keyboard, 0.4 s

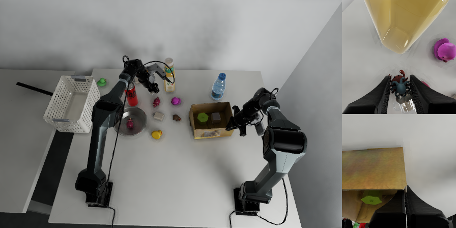R 257 847 443, -43 90 -5, 7 -3 -100, 3. L -93 881 697, 38 91 18, 57 -8 -82, 35. Camera 939, -1 85 52, 100 1 0

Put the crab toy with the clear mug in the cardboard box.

R> x3 L> d35 r26 s38 k1 e7 l2 x35
